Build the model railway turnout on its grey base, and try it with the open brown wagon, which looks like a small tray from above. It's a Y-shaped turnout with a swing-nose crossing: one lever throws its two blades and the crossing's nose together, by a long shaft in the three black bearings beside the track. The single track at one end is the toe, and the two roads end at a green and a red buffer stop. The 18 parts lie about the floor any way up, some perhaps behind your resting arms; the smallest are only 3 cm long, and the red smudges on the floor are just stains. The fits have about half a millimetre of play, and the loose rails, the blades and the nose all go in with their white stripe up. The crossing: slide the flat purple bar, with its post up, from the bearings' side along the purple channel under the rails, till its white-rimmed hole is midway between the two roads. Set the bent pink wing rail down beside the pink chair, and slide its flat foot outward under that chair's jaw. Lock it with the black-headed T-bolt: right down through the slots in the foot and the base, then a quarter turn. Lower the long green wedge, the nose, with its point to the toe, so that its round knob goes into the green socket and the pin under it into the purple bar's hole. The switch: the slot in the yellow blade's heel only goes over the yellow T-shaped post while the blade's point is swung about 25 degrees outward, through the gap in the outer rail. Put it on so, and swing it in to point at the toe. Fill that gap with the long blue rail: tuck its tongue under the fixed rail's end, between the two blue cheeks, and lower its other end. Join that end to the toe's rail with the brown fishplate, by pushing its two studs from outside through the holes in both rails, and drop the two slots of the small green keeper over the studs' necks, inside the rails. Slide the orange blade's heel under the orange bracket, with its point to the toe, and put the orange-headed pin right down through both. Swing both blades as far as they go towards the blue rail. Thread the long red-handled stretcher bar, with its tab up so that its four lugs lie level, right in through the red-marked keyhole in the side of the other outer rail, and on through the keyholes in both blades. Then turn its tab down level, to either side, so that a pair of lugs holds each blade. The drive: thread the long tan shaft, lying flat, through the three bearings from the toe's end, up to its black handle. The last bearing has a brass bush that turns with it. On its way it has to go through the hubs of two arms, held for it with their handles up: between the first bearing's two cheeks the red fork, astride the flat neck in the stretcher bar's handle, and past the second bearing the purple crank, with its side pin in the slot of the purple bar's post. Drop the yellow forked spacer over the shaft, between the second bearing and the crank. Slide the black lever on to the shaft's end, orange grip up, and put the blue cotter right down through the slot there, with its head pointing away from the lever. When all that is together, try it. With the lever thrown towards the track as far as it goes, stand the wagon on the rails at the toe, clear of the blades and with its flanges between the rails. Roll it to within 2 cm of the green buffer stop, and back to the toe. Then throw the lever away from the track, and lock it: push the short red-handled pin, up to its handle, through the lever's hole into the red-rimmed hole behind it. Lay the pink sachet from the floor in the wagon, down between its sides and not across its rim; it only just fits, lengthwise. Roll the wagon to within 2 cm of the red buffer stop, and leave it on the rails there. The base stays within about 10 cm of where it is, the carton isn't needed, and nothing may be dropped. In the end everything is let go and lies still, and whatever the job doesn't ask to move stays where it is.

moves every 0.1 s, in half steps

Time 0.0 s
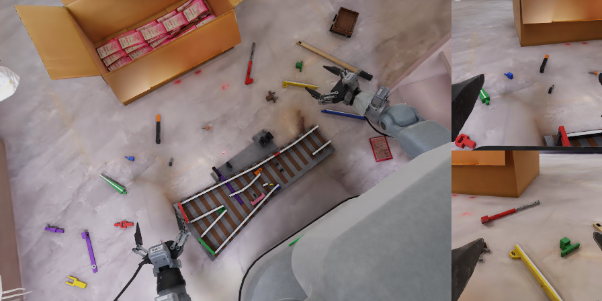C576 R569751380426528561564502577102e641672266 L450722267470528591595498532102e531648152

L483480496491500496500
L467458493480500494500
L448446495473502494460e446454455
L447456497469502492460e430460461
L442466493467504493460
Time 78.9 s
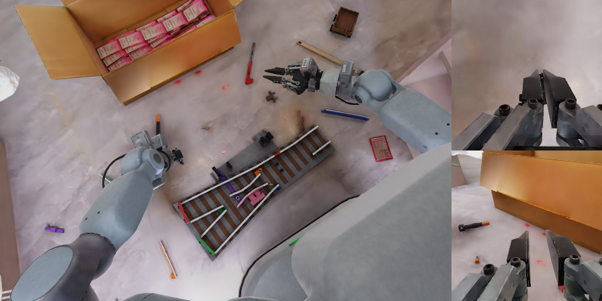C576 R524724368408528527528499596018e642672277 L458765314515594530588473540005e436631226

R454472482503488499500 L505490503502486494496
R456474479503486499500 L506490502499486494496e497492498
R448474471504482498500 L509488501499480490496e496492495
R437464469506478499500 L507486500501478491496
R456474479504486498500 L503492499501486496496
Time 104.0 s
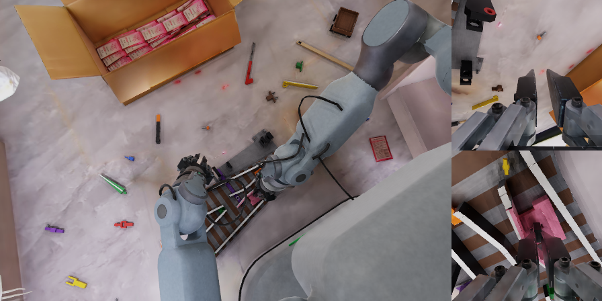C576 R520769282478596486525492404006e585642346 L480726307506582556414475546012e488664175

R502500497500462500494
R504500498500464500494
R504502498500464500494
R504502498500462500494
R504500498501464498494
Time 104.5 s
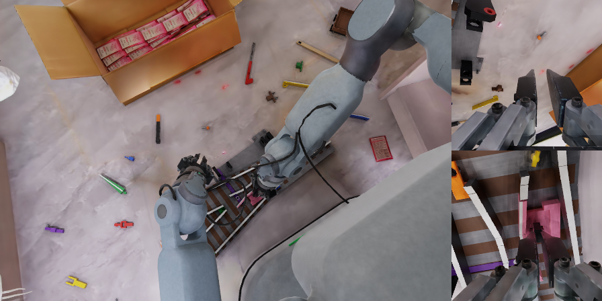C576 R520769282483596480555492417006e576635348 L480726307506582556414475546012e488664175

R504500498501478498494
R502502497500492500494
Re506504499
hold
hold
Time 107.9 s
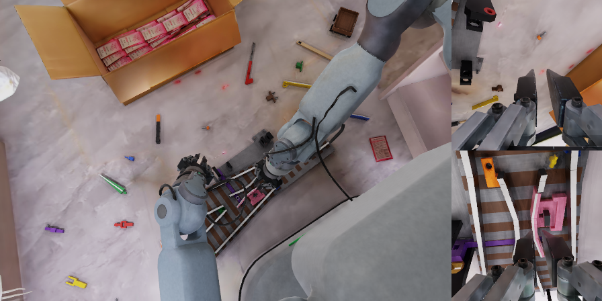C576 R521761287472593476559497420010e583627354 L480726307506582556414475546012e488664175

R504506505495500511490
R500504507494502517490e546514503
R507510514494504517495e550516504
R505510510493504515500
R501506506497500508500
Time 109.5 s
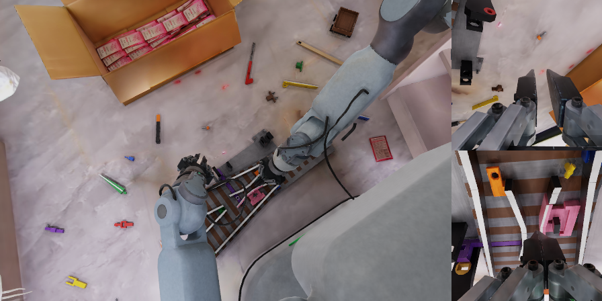C576 R520765288459587471559501419000e591631354 L480726307506582556414475546012e488664175

R495536497
R498522499
R499508502
R501500498
R501500496
R503500495
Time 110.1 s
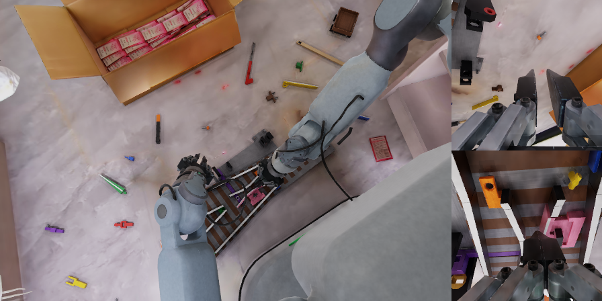C576 R520769288459587472559501419000e590634352 L480726307506582556414475546012e488664175

R504498493
R503498495
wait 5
R499500502
R497500508
R499482509
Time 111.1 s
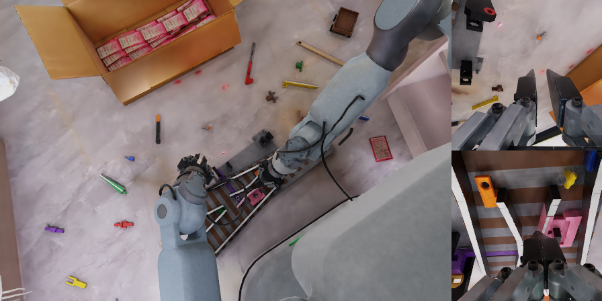C576 R520768288459587471559501419000e590633353 L480726307506582556414475546012e488664175

R502464511e522478514
R505454508e527472517
R502452504
R497470501
R494488501
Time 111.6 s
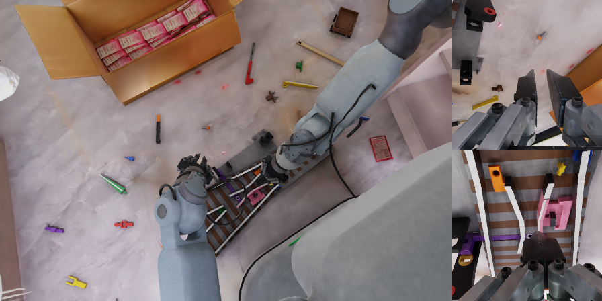C576 R522760289459587471559501419000e594628356 L480726307506582556414475546012e488664175

R496496502
R496498502
R496498502
R496498502
R496498502
R496498502
R496498502
R496498502
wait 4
L479510496495514508500
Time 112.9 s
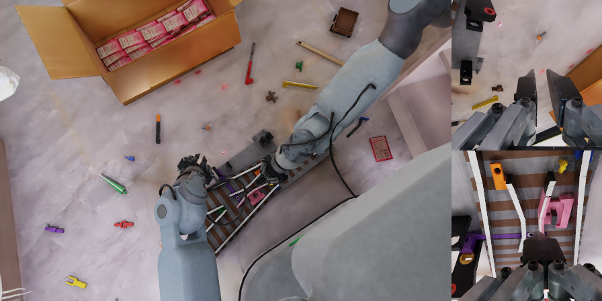C576 R521760289459587472559501419000e594628356 L480727307507583556416475547012e487663175

L456522491487526516500
L438530486485530519522e455496525
L440532485485530519522e471500526
L442532486486528517516
L438530486487530520505
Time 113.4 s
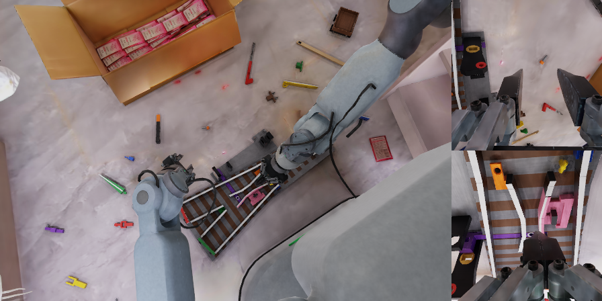C576 R521760289459587472559501419000e594628356 L467733304507589544437469571034e475661181

L439532484485530519500
L442532483485530519500
L440530485485530519500
L442532483485530519500
L440530482485530519500
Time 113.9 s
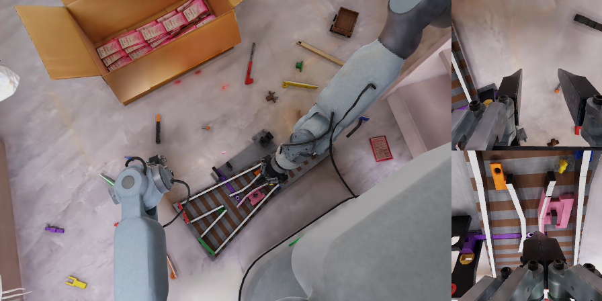C576 R521760289459587472559501419000e594628356 L454740301502595533465470589034e463656187

L441532481485530519500
L440530482485530519500e478494526
L440530482485530519500e481496526
L443530485485528519500
L444530483485528519500
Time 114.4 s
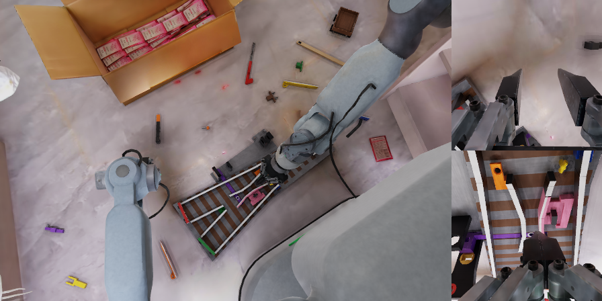C576 R521760289459587472559501419000e594628356 L440746297493597522496478597034e457654193

L441530481485530519500
L438530481485530519500
L438530481485528519500
L440528482485528519500
L441528481485530519500
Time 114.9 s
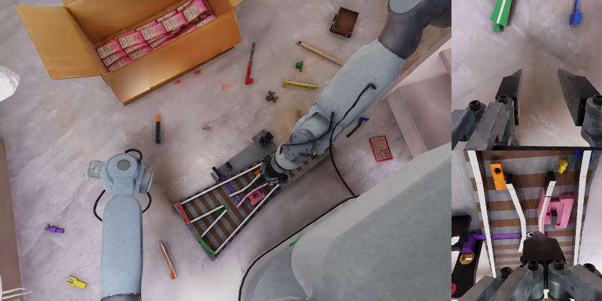C576 R521760289459587472559501419000e594628356 L426753294481597514526491596034e453652198

L441530481485530519500
L445528478486526517500
L453524481487522516500
L460518484490518512500
L476512489494510506500
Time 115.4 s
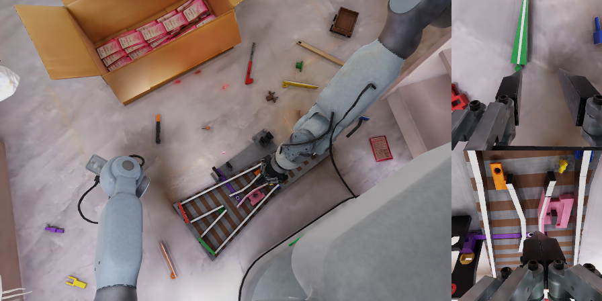C576 R521760289459587472559501419000e594628356 L416758292471595511546504589034e451651202

L480510490494508506500
L476508489496508507500
L478510490496508507500
L479508489494508506500
L480508490494508506500e485484509
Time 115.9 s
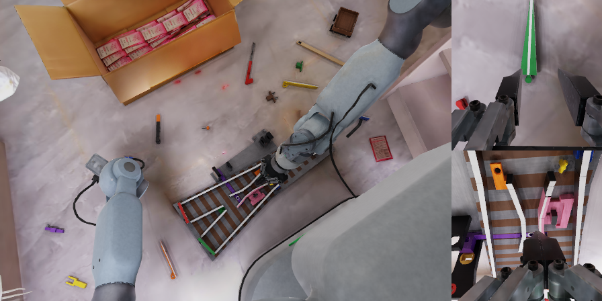C576 R521760289459587472559501419000e594628356 L412760291467594510552509585034e450650203

L481508492497506505500e482482510
L479508489496506507500
L483504489495504504500
L490502493
L493500496
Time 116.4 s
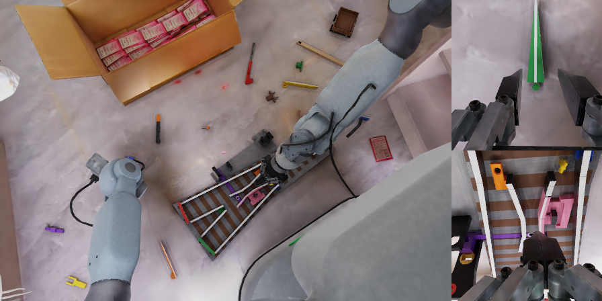C576 R521760289459587472559501419000e594628356 L409761290465593509555513582034e448648204

L496502495
L496502495
L496502495
L496502495
L496502495
L498502496
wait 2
L496516499508502495500
